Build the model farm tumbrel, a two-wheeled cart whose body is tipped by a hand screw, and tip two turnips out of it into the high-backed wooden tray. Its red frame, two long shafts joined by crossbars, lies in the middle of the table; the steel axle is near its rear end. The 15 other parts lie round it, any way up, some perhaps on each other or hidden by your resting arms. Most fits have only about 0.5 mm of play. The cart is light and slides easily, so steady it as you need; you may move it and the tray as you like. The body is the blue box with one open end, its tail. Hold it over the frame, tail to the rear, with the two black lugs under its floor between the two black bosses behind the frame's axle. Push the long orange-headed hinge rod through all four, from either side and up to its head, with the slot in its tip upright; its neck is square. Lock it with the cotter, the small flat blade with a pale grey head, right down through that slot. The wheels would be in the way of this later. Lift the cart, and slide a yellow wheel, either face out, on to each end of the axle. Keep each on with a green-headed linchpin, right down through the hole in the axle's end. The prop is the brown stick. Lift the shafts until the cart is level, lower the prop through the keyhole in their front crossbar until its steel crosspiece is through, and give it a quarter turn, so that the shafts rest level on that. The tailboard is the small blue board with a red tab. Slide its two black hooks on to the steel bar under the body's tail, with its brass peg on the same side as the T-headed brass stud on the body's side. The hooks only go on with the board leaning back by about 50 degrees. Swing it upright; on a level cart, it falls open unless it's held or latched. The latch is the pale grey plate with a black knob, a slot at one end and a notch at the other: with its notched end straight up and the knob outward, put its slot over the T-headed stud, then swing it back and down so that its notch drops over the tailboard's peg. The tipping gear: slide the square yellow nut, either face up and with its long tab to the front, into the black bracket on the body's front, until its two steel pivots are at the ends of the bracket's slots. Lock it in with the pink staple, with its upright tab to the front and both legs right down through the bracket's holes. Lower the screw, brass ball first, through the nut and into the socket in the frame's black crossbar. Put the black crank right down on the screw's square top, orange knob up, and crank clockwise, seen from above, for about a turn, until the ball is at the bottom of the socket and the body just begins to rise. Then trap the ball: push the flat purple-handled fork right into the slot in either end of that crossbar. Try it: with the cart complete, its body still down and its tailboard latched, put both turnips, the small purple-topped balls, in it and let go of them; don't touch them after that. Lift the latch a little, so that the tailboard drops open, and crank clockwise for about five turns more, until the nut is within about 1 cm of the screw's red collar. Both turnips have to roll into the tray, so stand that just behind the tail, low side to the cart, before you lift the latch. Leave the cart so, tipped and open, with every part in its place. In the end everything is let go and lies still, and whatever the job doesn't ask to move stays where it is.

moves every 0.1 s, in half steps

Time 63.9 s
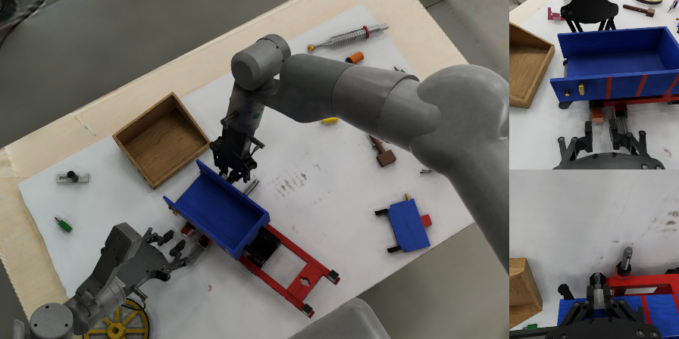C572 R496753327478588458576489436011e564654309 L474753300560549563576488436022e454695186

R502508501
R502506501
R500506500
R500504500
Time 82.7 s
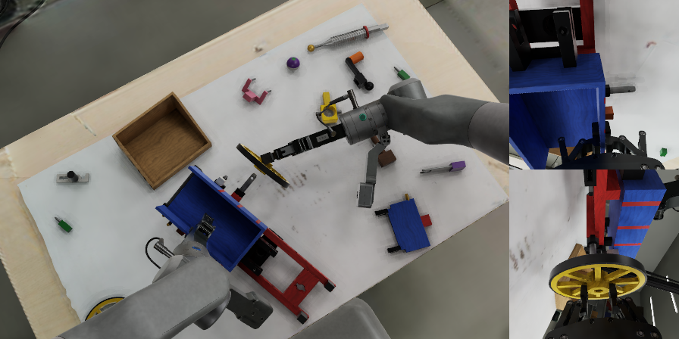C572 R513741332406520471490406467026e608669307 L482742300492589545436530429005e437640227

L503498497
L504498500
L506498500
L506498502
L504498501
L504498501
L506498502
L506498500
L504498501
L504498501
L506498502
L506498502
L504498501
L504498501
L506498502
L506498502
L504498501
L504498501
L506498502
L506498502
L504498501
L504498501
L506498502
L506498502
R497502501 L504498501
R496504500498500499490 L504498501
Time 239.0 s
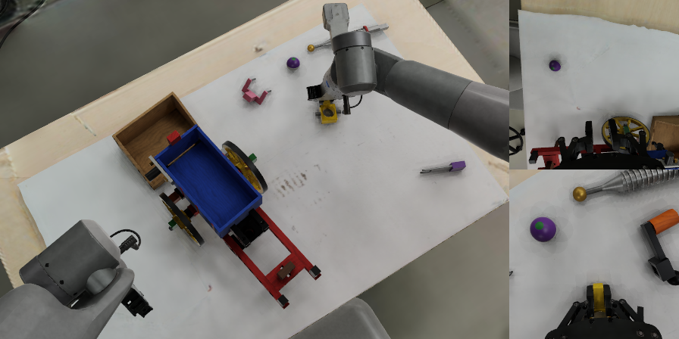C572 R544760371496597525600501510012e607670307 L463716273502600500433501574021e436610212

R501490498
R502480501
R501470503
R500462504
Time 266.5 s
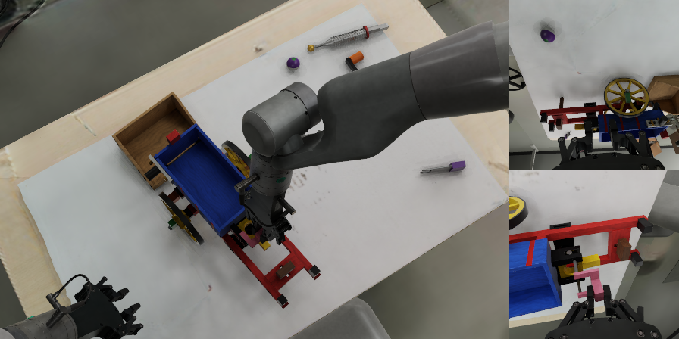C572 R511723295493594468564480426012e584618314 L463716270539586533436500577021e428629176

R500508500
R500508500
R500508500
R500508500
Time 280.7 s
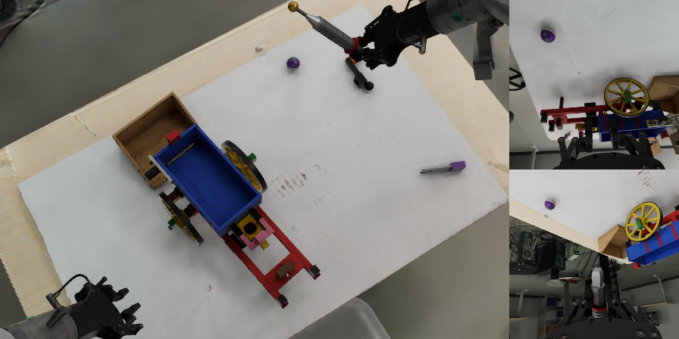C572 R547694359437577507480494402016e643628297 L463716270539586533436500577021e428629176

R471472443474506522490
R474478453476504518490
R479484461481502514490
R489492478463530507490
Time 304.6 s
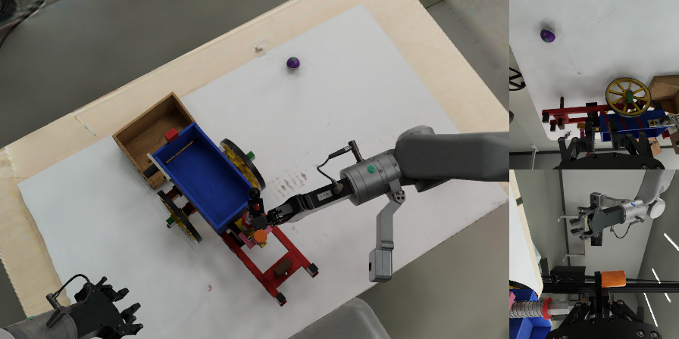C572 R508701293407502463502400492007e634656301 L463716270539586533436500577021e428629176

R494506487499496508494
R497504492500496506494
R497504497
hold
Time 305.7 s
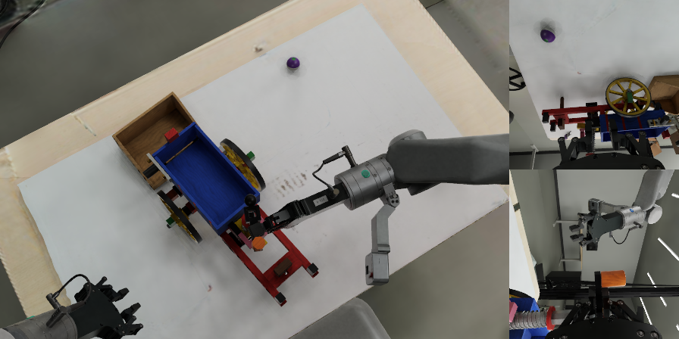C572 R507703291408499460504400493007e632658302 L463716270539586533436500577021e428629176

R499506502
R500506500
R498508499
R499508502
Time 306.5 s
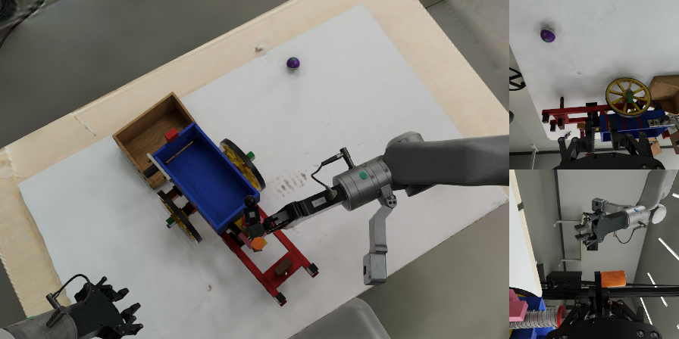C572 R507706292408499460504400493007e630659302 L463716270539586533436500577021e428629176

R499510502
R499510502
R500508500
R498506499
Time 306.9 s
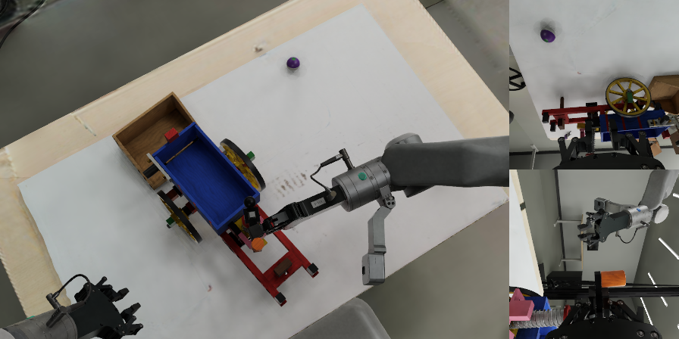C572 R507708292408499460504400493007e630660302 L463716270539586533436500577021e428629176

hold
hold
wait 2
R502502501500500500514
R502502501500500500507
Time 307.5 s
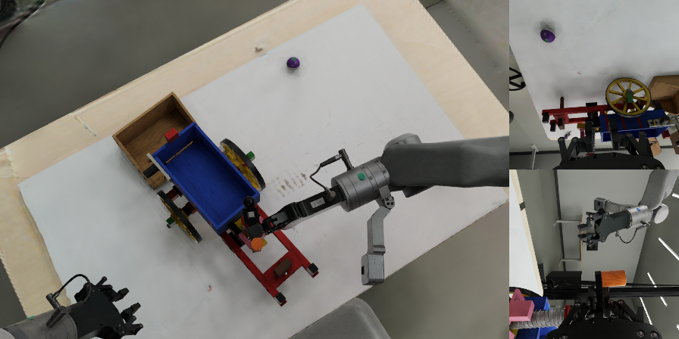C572 R507708292408499460504400493011e629660303 L463716270539586533436500577021e428629176

hold
hold
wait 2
R504500501
R509500504
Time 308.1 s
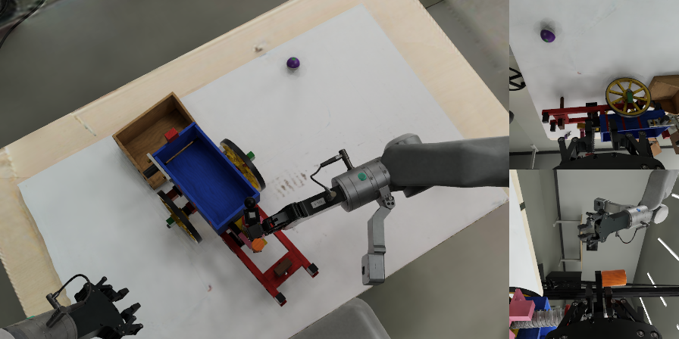C572 R507708292409498460505400493014e630660302 L463716270539586533436500577021e428629176

R518500509
R525502512
R534502518
R539502520
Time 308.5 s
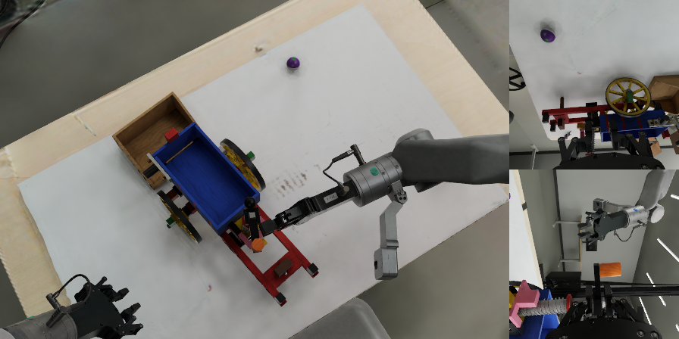C572 R513708294409498459505400493014e632658301 L463716270539586533436500577021e428629176

R529504518502504494500 L517490507501504496512
R518502514504508489500 L532482513505508493512
R519496516507510488500 L546470520507512494508
R526494521509512484500 L556464520507512494500
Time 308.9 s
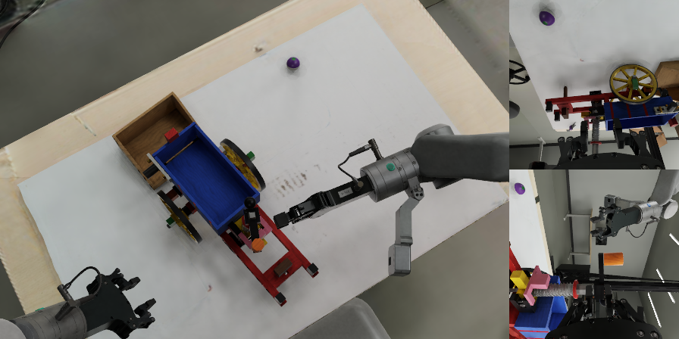C572 R518709297407508465496401490014e638654299 L469712272544583533440500580032e428628178

R520494519507508488500 L543472517506510496500
R524490520506508490500 L542472519506508496500
R533492526508512486500 L554466521506508496500
R536492527508512486500 L556464522506510496500
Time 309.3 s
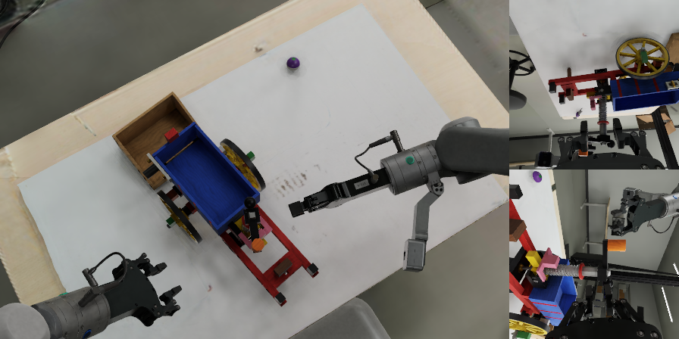C572 R523708302406519472485402485014e644647295 L479705276549580534444499583032e427627182

R536492529508512486500 L556466522506510496500e498502527
R538492530507512483500 L559466524508510497500e497504529
R538492530509510484500 L563470521507510494500
R535492527508510486500 L561476520507510494500
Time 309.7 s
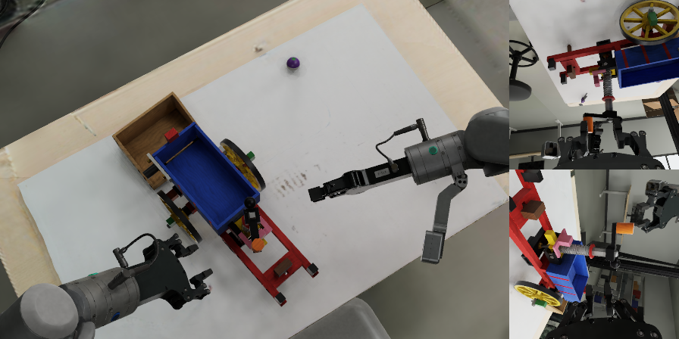C572 R531708307407531481472406482014e650641289 L491698282554577535450496586032e427626188

R529492524508510486500 L556482520506508496500
R523492518507510488500 L550488515504508495500
R517492516506508491500 L541490512503508497500
R512494509502504494500 L523494507
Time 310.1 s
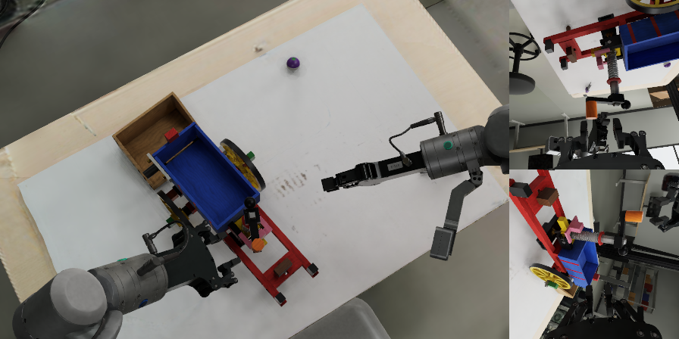C572 R536707310409539488463409481014e654637284 L500696285557574534454495589032e427626194

R508494507501504496500 L519500506503504499500
R506496507503504497500 L521504506503504497500
R506496507504504495500 L521504506
R504496506 L517504505501502498500
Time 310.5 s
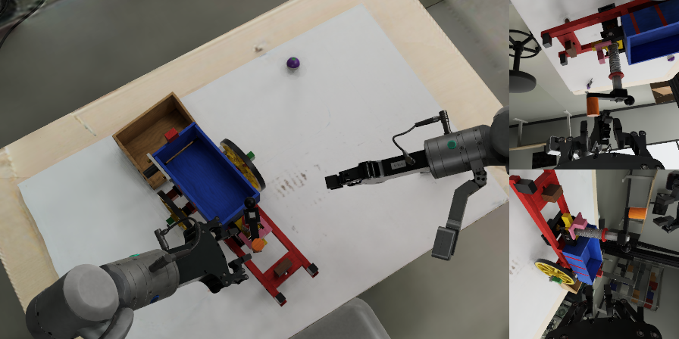C572 R537707311410542490460410480014e655636283 L503696286559573535456494589032e428626197

R504496506501502496500 L515502506501502498500
R504498506 L513502505501502496500
R502496505503502499500 L513502505
R502496505503502497500 L511504504503502499500
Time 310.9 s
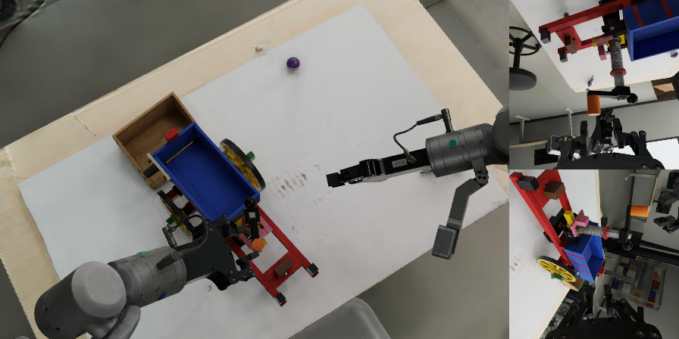C572 R537707312411545492458412480014e655636282 L506696287560572535457493590032e428627199

R503496503 L509502504
R501496503 L506502500
hold
hold
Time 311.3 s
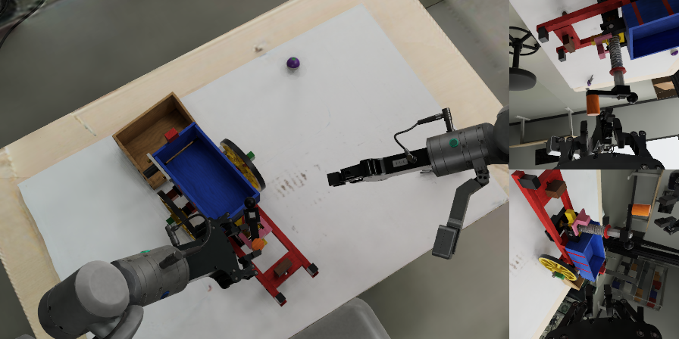C572 R538707312411545492457412480014e655635282 L507696287561571535457492590032e428627200

hold
L509508499500502500495
L513518501500502500495
L513524501
L511526500
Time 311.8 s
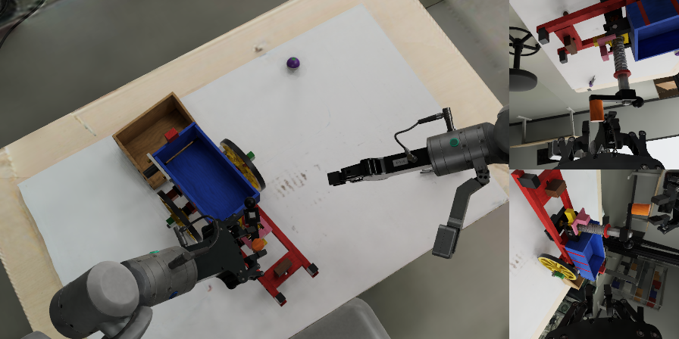C572 R538707312411545492457412479014e655635282 L509700287561571535458492590028e428628202

L510522502
L507520503
L506518502
L504514501
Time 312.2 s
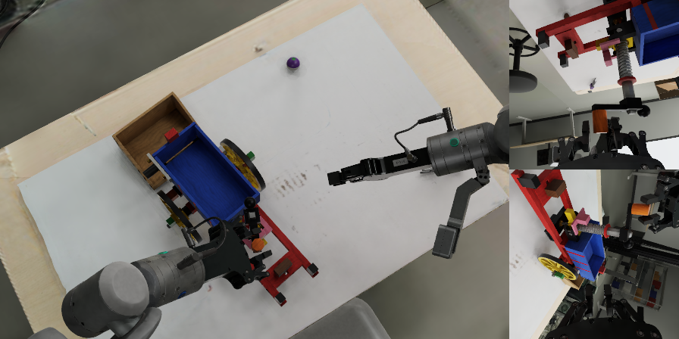C572 R538707312411545492457412479014e655635282 L511703288561571534458492590028e428629204

L502510501
L501508503
L499504502498500499480
L497502501498500499480
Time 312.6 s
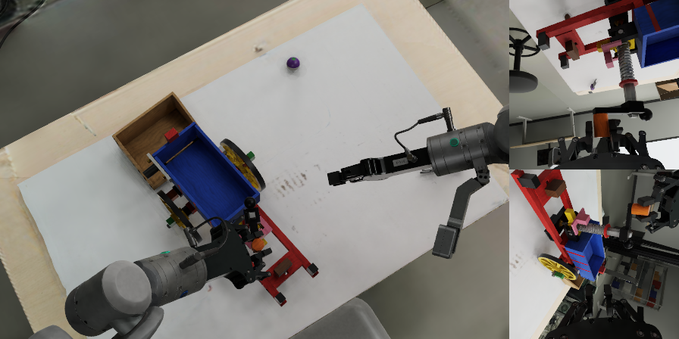C572 R538707312411545492457412479014e655635282 L511704288561571534458493590019e428630205

L497502501500500500488
L500502500500500500490
L500502500500500500490
L500502500500500500490
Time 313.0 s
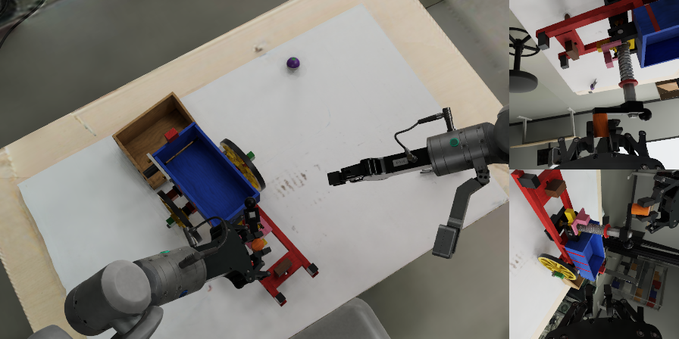C572 R538707312411545492457412479014e655635282 L511704288561571534458493590018e428630204

L486502499
L473502498
L453500509
L443500518
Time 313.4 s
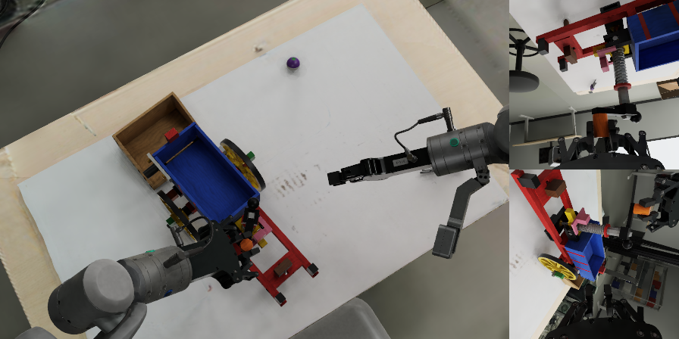C572 R538707312411545492457412479014e655635282 L506704289562571533459493591018e428630203

L443500540
L450498555
L471500568
L488500573
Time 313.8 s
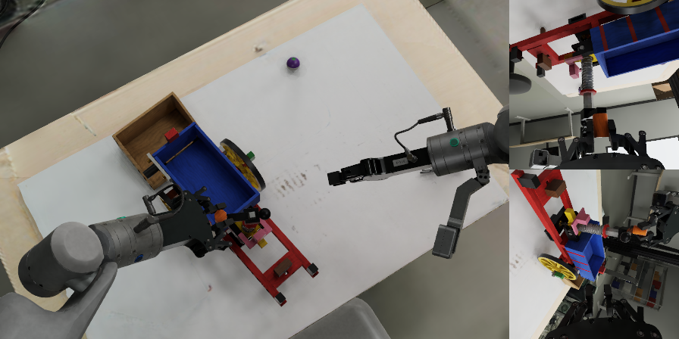C572 R538707312411545492457412479014e655635282 L498703300561571534458493590018e429629209

L515502566
L532504560
L552506542
L562506529
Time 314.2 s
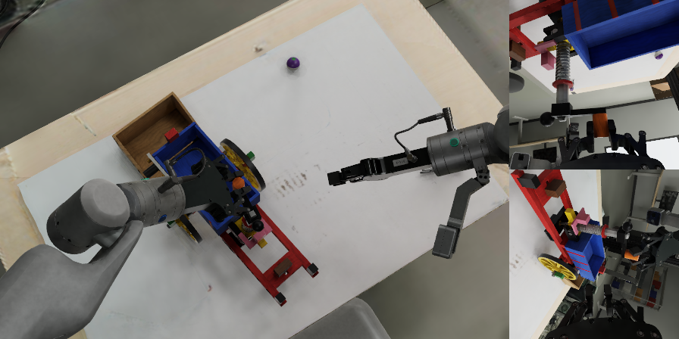C572 R538707312411545492457412479014e655635282 L506703311561571534458493590018e433630220

L566508502
L566510485e507518516
L559512459e496518499
L548512444
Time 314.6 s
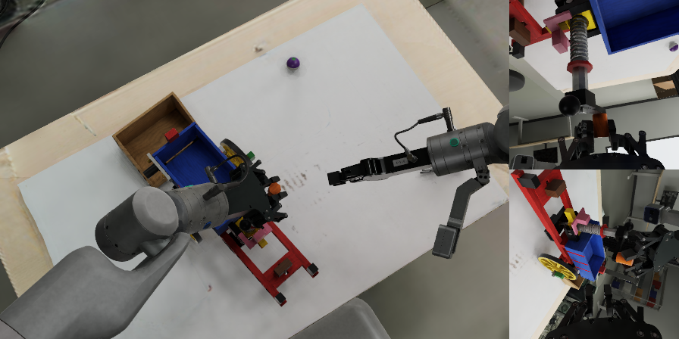C572 R538707312411545492457412479014e655635282 L519705307561571535458492590018e434633223

L523510432
L505510427
L482510432
L462508438
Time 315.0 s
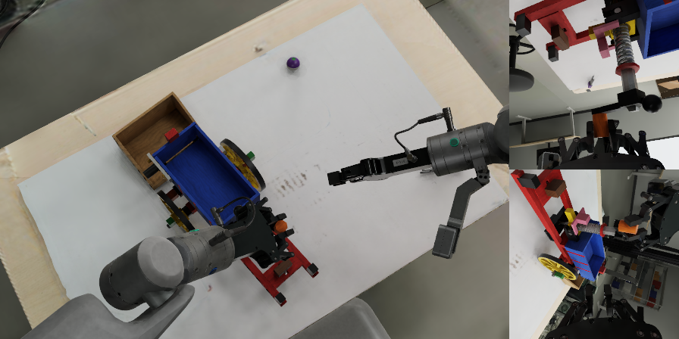C572 R538707312411545492457412479014e655635282 L518706293562571534458492591018e431633214

L444504456
L432504471
L428500497
L431498516
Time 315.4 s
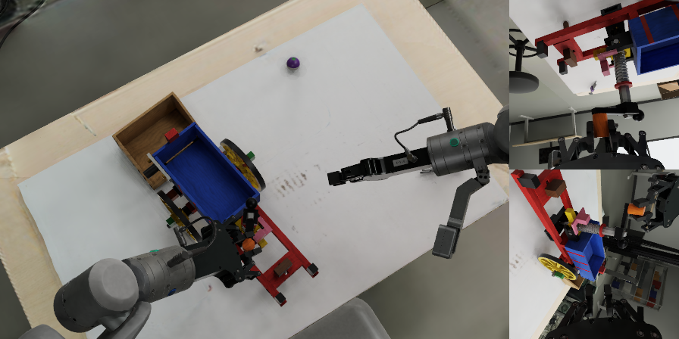C572 R538707312411545492457412479014e655635282 L506706289562571533459493591018e428632203

L452500518
L467500523498498499490
L473498530
L474498533
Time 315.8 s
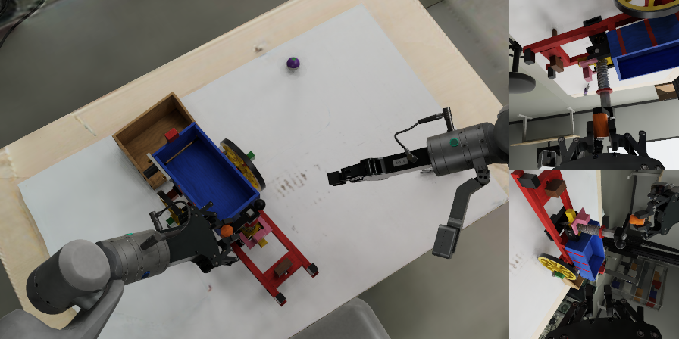C572 R538707312411545492457412479014e655635282 L500705294562571533458494591018e428632204

L480500524
L487500516
L492500514
L496502516
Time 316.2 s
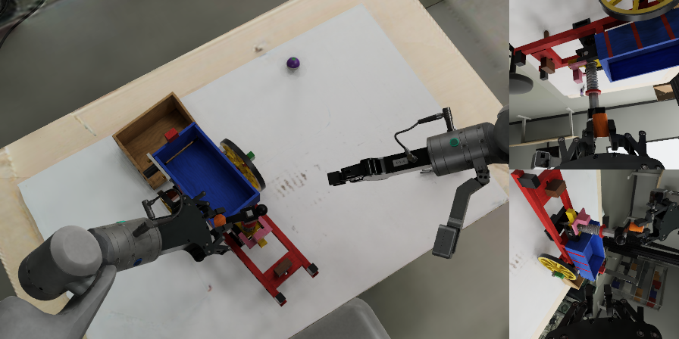C572 R538707312411545492457412479014e655635282 L497705298562571533458494591018e429631207

L496502516
L497502514
L497502512
L497502512
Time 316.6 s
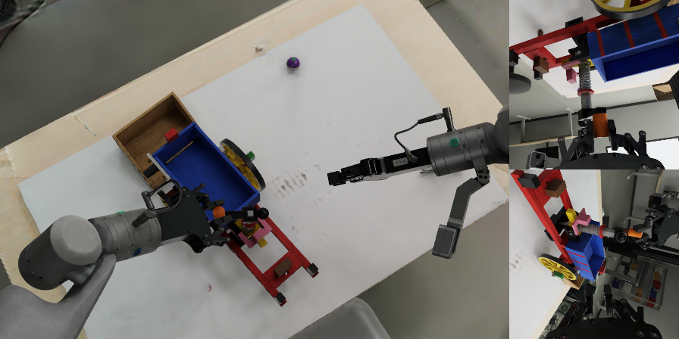C572 R538707312411545492457412479014e655635282 L497705300562571533458494591018e429631209

L496502509
L499502504
hold
hold
